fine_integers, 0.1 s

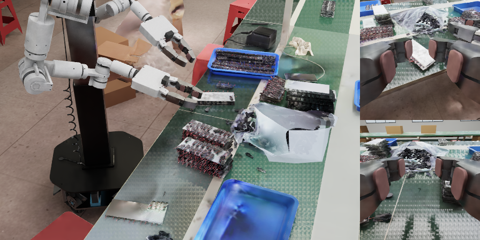R 488 -415 120, 86 -45 -24, -47 -88 -4, 71. L 491 -157 172, 58 -67 -46, -76 -64 -4, 45. Base. Camera 199 -2036 1131, 11 82 -56, 99 -13 0
48806,-41527,11998,22064,-5852,17459,7092,49146,-15675,17201,21503,-10291,13281,4469,0,0,0

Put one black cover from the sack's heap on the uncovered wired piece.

done
